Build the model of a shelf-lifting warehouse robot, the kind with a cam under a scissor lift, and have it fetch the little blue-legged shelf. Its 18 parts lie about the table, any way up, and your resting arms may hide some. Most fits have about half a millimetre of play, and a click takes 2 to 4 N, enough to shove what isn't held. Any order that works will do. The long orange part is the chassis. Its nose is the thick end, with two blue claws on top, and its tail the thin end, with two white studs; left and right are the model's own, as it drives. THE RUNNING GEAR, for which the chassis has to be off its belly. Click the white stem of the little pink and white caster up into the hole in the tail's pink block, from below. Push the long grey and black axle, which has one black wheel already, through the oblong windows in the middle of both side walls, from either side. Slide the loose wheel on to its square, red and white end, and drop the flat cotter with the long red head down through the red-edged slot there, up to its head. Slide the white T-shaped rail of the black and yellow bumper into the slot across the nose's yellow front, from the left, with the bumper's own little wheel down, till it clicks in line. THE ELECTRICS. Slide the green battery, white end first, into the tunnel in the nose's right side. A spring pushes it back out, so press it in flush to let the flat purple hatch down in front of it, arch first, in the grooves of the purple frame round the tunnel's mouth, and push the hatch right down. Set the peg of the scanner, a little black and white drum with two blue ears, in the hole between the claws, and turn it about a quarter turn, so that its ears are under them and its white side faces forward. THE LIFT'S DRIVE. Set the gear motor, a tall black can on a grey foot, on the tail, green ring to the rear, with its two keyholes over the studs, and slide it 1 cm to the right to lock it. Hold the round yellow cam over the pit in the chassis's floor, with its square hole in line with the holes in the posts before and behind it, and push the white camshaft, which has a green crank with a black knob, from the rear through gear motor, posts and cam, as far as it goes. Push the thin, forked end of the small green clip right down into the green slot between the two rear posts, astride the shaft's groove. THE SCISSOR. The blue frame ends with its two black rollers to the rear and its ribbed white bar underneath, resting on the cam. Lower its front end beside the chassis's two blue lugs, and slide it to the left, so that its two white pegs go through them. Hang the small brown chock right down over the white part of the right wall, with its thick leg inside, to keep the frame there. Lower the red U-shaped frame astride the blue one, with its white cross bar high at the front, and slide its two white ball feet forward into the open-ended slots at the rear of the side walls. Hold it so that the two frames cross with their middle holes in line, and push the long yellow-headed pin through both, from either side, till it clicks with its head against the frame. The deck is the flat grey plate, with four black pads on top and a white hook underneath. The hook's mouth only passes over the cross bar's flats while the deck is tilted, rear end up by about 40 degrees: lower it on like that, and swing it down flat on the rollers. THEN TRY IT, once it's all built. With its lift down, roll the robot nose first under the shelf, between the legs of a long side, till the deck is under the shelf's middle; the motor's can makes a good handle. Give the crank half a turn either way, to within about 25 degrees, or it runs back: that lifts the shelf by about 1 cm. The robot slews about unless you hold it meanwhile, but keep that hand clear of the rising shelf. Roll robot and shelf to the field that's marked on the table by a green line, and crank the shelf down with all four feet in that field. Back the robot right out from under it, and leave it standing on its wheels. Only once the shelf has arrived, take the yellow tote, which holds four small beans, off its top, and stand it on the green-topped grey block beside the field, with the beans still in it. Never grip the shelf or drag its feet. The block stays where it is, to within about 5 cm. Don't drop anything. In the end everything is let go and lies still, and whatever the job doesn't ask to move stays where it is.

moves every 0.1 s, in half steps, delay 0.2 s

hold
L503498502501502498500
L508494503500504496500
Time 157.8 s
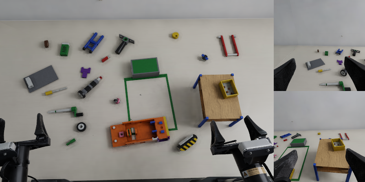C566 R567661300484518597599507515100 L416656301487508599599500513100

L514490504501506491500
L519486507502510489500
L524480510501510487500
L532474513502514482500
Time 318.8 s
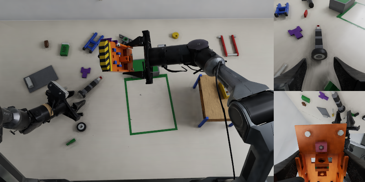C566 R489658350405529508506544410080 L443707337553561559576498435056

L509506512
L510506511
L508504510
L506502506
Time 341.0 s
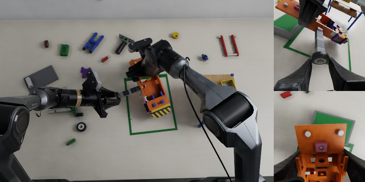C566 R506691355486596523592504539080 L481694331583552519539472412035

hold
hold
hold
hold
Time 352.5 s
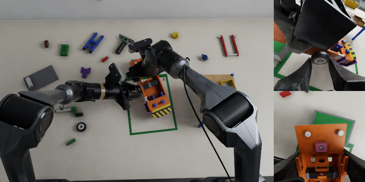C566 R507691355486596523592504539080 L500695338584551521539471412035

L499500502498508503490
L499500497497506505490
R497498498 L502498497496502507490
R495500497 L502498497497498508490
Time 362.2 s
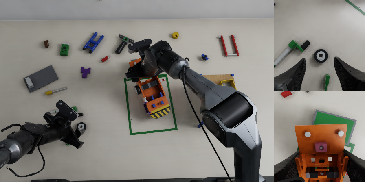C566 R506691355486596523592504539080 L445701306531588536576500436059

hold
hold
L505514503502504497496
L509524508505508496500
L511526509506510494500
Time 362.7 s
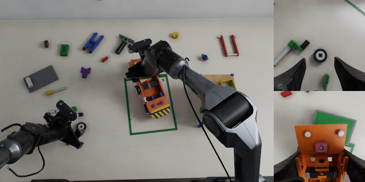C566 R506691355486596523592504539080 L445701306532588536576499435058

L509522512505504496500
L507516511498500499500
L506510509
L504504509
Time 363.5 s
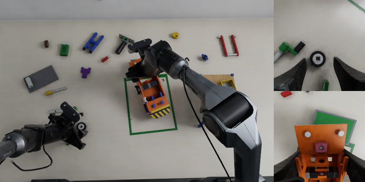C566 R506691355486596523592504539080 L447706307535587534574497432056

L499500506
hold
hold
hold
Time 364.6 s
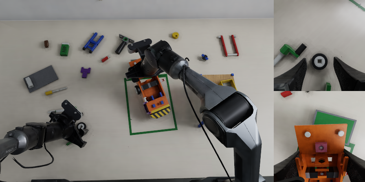C566 R506691355486596523592504539080 L447707308534588534574498432056

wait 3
L494490494503500499500
L490478489
L486470484506500499500
L486468477504498498500
L492480479
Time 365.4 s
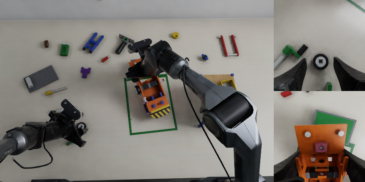C566 R506691355486596523592504539080 L447705309534587535573499432056

L496490483
L500496488
L502498489
L502498489
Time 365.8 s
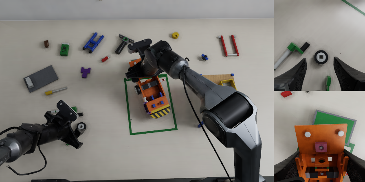C566 R506691355486596523592504539080 L445702307534587537573500432056

L502498489
L501500491
L500500496
hold
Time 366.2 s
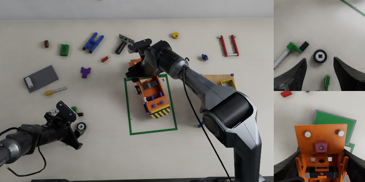C566 R506691355486596523592504539080 L445701306534586537573500432056

hold
hold
L500500500496494495500
L503500499493486493500
L502500501488478488500
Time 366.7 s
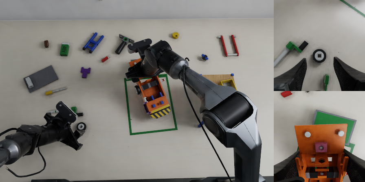C566 R506691355486596523592504539080 L445701306535586537574499432056

L501500503487472487500
L501498506484466483500
L502498508484464481500
L501496510482462480500
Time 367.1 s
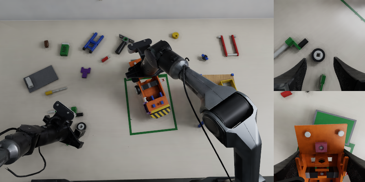C566 R506691355486596523592504539080 L445702305536586535581490442056

L503496511482462480500
L501496510481460481500
L501498510481460481500
L501498510481460481500
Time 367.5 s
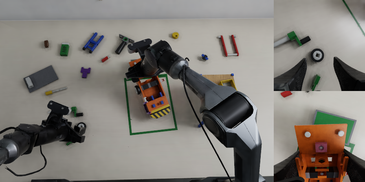C566 R506691355486596523592504539080 L446701305538586535589476462056

L500498512481460481500
L500498512479460480500
L500498512479460480500
L499498509479460480500
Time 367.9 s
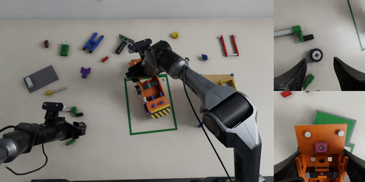C566 R506691355486596523592504539080 L446700306539585535592464486056

L499500509481462481500
L499500509480462483500
L498500511480462483500
L500498512478460482500
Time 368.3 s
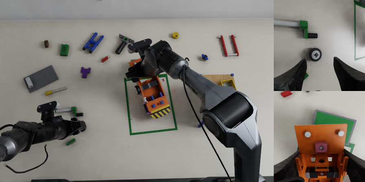C566 R506691355486596523592504539080 L446700306540585534588454511056

L499498509478460482500
L499498509478460482500
L499500509478462482500
L498500511478462482500
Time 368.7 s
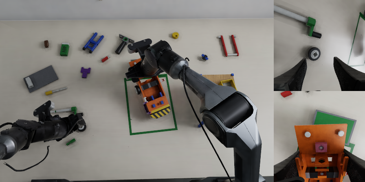C566 R506691355486596523592504539080 L446699307541585533578448535056

L498498511480462483500
L496498510480462483500
L497500508477462484500
L497500508477462484500
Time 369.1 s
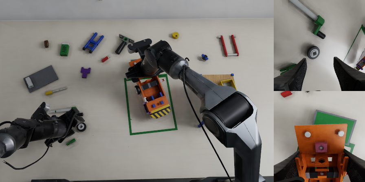C566 R506691355486596523592504539080 L446699307543584532562447557056

L497500508477462484500
L497502508477462484500
L497502508477462484500
L497502508476462485500
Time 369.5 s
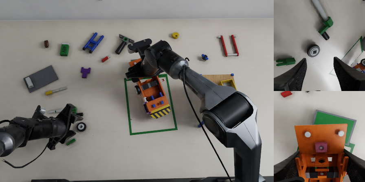C566 R506691355486596523592504539080 L446699307544584531543450575056

L497502508474462484500
L496504507474462484500
L497504505474464484500
L497504505476464485500
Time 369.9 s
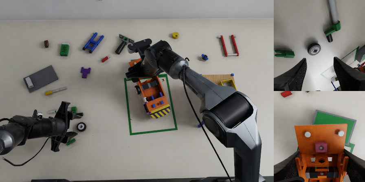C566 R506691355486596523592504539080 L445699307545584529521458588056

L497504505475462487500
L497506505473462486500
L497506505473462486500
L496508502473464486500
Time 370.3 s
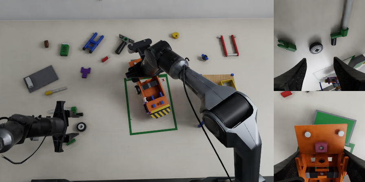C566 R506691355486596523592504539080 L445699307546585527498470595056

L496510502472464488500
L496510502472468488500
L496510502474470489500
L498508503479474492500
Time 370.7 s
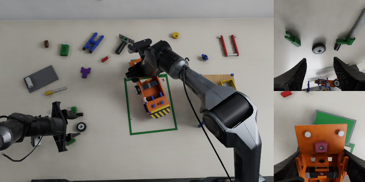C566 R506691355486596523592504539080 L445700306547585524476486596056

L499508502481478493500
L498506503489486495500
L500506504495494497500
L499504506
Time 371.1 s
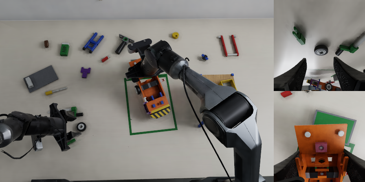C566 R506691355486596523592504539080 L445701306548585521462498593056

L499504506
L499502506
L500502507
L501502506
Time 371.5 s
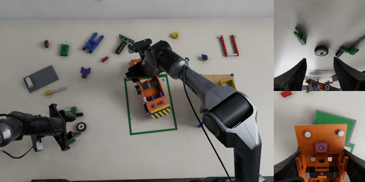C566 R506691355486596523592504539080 L444701306548585521461500592056

L501500506
hold
hold
hold
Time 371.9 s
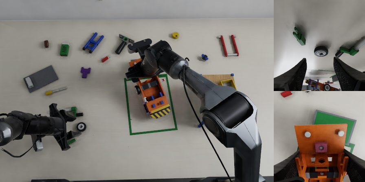C566 R506691355486596523592504539080 L444702306548585520461500592056

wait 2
L506512506501500503500
L511522509501502506500
L510522511501502506500
L508522510
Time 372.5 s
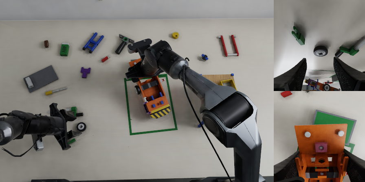C566 R506691355486596523592504539080 L445702307548585520461500592056

L506518509
L506518509
L506518506
L504516505
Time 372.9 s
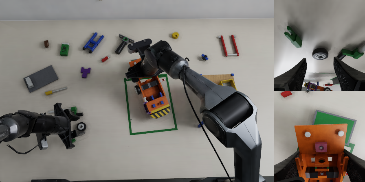C566 R506691355486596523592504539080 L447706308548586520461500592056

L504514505
L503514502
L502512501
L500508500
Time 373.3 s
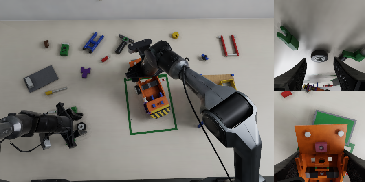C566 R506691355486596523592504539080 L448708309548586520461500592056

L499506497501502503460
L499504497501502503460
L498504496501502503460
L498504496501500503467
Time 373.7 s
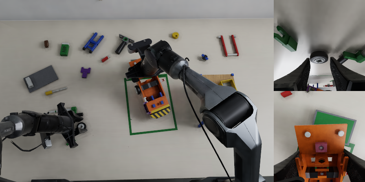C566 R506691355486596523592504539080 L449708309548585521461499592038

L498504496501500503467
L498504496499500502467
L498504496
L498502496
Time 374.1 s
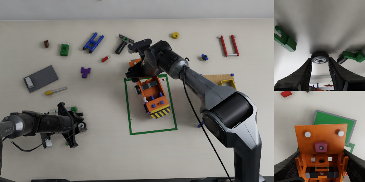C566 R506691355486596523592504539080 L449708309548585521462498592035

L498502496
L498502496
L498502496
L498502496
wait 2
R495500492501492498490 L500492500
R492500486502482497490 L501484503
R490498475503472495490 L497474512507510504490
R485498467504464493490 L497464524518518509490
R480498460505458491490 L494456541527528514490
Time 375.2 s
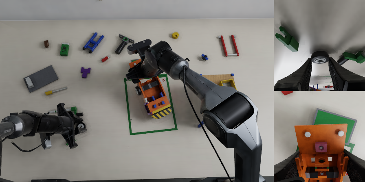C566 R506691354486596522590503543080 L448708308546586520461500592035

R479498459505454491490 L494452548532532517490
R480498457505452491490 L491452553533534518490
R482498456505450491490 L491450553532536520490
R483500454505450491490 L491448553534536521490
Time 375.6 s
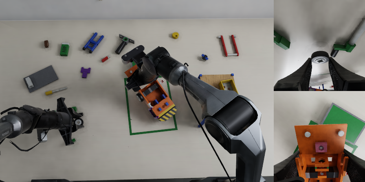C566 R504691348485597521578498563080 L446704312542588523475487596035

R483500454505452491490 L489448552534536521490
R483500454507452493490 L487448551535536524490
R485500456507452493490 L488444554535536524490
R487502457507452493490 L486446553535536527490
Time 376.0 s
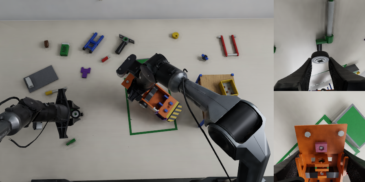C566 R502690341485597520558493581080 L444699318537589528495472596035

R488502455507452493490 L486448550534534528490
R489502453504452493490 L484452549532534529490
R489502453504450493490 L482454548530534531490
R491504454504450493490 L480458547529534532490
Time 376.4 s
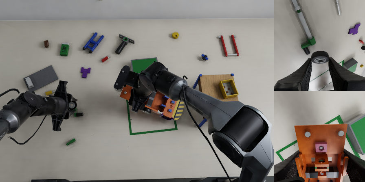C566 R501690333484597519534488593080 L442693325530589535517459590035

R492506453507452493490 L479460546530532535490
R493508454507452493490 L480464544528532534490
R496510453507452493490 L480468544527532536490
R498512454507450493490 L482470545527534536490
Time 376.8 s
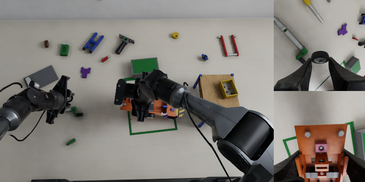C566 R500691326483597517508485598080 L438691330521589541539453579035

R498512454504450493490 L482474545526534535490
R500514455504452493490 L484478544526534535490
R501514453504452493490 L487482544523534535490
R502516452506452494490 L492484544523536535490
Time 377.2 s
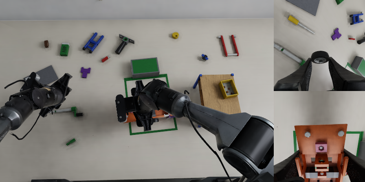C566 R500692318483597515480482596080 L435689335513586549560454565035

R503516453507452493490 L495484542521536534490
R505516454506452494490 L501482543522536533490
R505518454504450493490 L504480543522536533490
R508518453504450493490 L509480543523538531490
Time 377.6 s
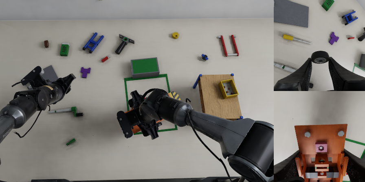C566 R501694311483598513455481587080 L433689339507583555579461548035

R508518453504450493490 L511478542522538530490
R511518452506452494490 L517478541523540528490
R512518454506452494490 L522478540523540528490
R514518455506452494490 L528478538523542528490
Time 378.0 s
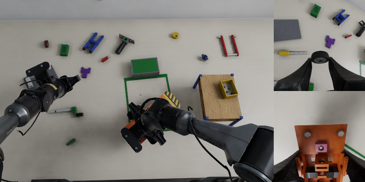C566 R503697303484598510433481571080 L434688344505579562592472528035

R513518456504452493490 L530478535522542525490
R515518457504452493490 L534478533522542525490
R515520457505450496490 L538478530521542523490
R512530465504460498490 L543480526520542522490
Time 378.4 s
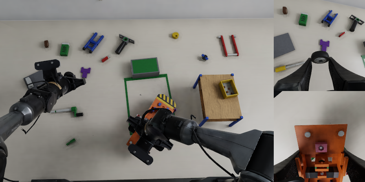C566 R506699296485598508416483551080 L438687348509573568599484504035

R509540475502470497490 L546482524519542519490
R502536485501484498490 L548482521519542519490
R500534493500494500490 L552482518520542517490
R500524496 L554482515520542517490
